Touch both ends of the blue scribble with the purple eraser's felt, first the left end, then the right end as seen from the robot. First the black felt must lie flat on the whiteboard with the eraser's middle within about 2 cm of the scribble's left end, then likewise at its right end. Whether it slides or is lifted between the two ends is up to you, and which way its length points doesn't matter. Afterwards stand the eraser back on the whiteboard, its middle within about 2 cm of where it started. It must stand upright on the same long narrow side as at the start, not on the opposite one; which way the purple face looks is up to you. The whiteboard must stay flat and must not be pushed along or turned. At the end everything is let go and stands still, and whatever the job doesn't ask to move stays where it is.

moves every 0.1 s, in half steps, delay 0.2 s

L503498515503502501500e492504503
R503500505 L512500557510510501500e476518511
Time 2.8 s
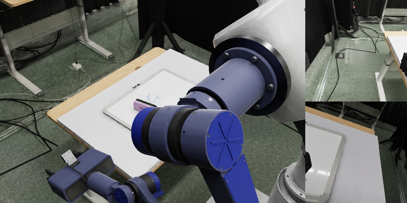C541 R571703563434540563556470577082e695678472 L435686393431537562567499574082e548671290

R503500505 L523494614519520504500e451536523
R501502502 L541486665528530506500e422548535
L561476700532542508500e397556547
L588472718533550509500e374556560
L614476717531556510500e358548568
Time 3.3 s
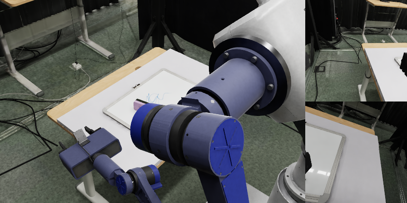C541 R571703563434540563556470577082e695678472 L444682427447519582582489556082e533679297

L632490701526562514500e345534577
L634512672519566514500e336518583
L623542637508566516500e331498586
L594570598498562516500e332478583
L554594563490556514500e341460580
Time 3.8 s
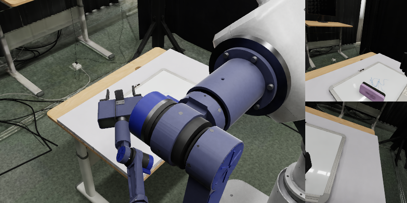C541 R571703563434540563556470577082e695678472 L479683475502497600600492498082e495685316

L508606530482550517500e357446574
L461606507478540517500e375438565
L427598491476532518500e391434553
L410578481474522515500e409436544
L405556477477514513500e430444532
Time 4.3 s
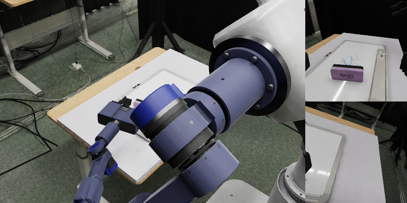C541 R571703563434540563556470577082e695678472 L480711482543516589590500456082e460674332

L419536480484508508500e452456522
L447520490491504504500e474474515
L480506499e491492508
hold
hold
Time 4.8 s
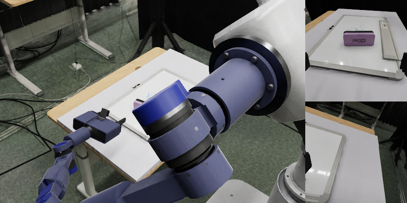C541 R571703563434540563556470577082e694678472 L463720477548531582586500449082e447663338

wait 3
R495508503497502499500e491506501
R484528508491506497500e465520502
R463548510481508493500e430536503
R438564505473510492500e395548505
R408568492467510491500e365550511
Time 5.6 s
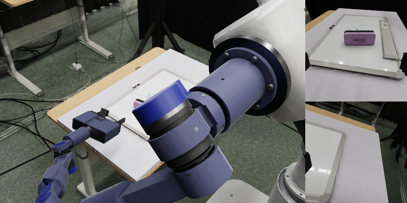C541 R568708564437546563558474577082e685682473 L464720477548531582586500449082e447663339

R380558472463508488500e342544516
R357538451462502487500e327532522
R343512434465496487500e324516524
R344486421468490488500e331500524
R356464418473488489500e344486522
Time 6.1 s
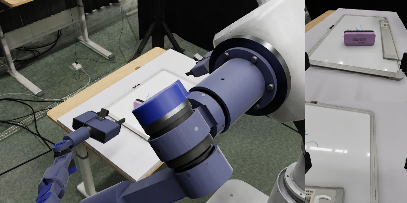C541 R537723555448572546559492580082e649690476 L464720477548531582586500449082e447663339

R380452424481488489500e371478519
R411452439489490491500e402476515
R448466462494492494500e442484507
R481486486e478494503
R496498498
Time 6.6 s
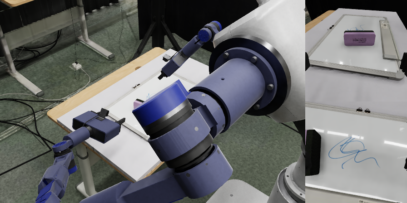C541 R510713538451582529551500586082e619687481 L464720477548531582586500449082e447663339

hold
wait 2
R492508496498502497500e489496498
R471528478492502491500e462486494
R447546456487500484500e434474491
R433552436486498478500e418464490
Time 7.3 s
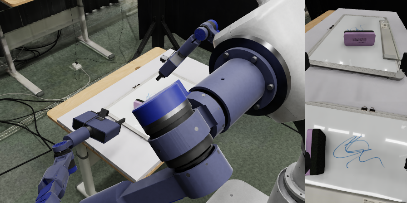C541 R508716536455585527551500586082e613685480 L464720477548531582586500449082e447663339

R434544426487496477500e416458489
R444530431492496481500e429460487
R463514452497496488500e456472491
R484502479e482488498
R496498498
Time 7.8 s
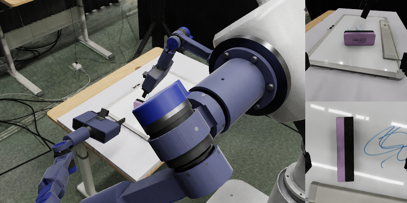C541 R494727520469594517549500587082e597678478 L464720477548531582586500449082e447663339

hold
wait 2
R496526501e501502502
R492584503e506504506
R496626501e510506508
R502606496e509506506
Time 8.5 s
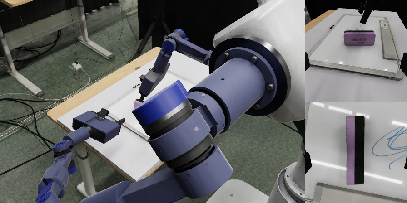C541 R492734520470594518549499587082e596677478 L464720477548531582586500449082e447663339

R503548498e504502502
R500510500
hold
hold
hold
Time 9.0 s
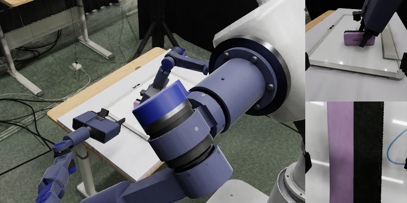C541 R493748519471594517549499587082e597677479 L464720477548531582586500449082e447663339

hold
R500500500500502500460
R500500500500502500460
R500500500500500500460
R500500500500500500463
R500500500500500500476
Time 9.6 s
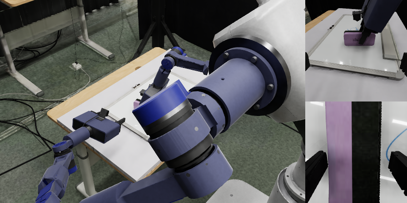C541 R493748519471594517549499587041e597677479 L464720477548531582586500449082e447663339

R500500500500500500489
R501500502500500500490
R500500500500500500490
hold
R500490500
R500482500
R494486494498484504490
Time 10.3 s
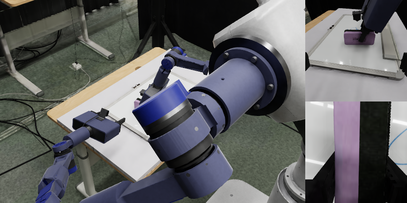C541 R493748520471594517549500587027e597678479 L464720477548531582586500449082e447663339

R488490486497468507490
R488492486498464508490
R487492487498464508490
R487492487498464508490
R487492487497464509490
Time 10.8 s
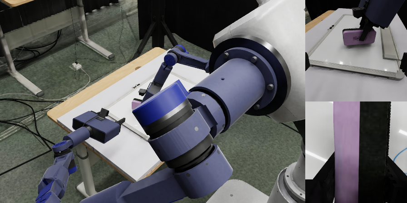C541 R490745516463592507525503597027e600679483 L464720477548531582586500449082e447663339

R487492487496464508490
R488490489497464507490
R487488487498464508490
R488488489498464508490
R489488488497464507490
